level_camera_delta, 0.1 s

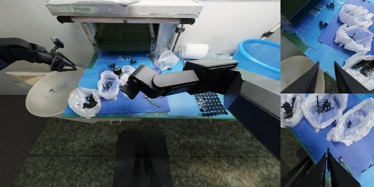R -54 353 212, -33 91 24, 57 0 82, 9. L -390 323 362, 46 82 34, 59 1 -81, 39. Base. Camera 469, 0 87 49, 100 0 0

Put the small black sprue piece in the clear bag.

R454499522499477501491 L500500500500500500501 B500500500
